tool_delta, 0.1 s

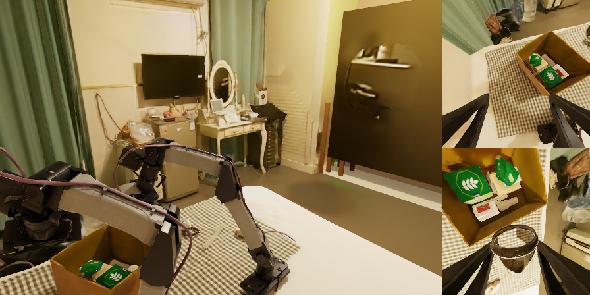R -290 501 818, -36 93 8, -58 -29 76, 64. L -414 410 530, -40 76 51, 86 13 49, 89. Camera 772, 0 32 95, 100 0 0

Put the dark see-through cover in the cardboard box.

R541515508487509474495 L500500500500500500501
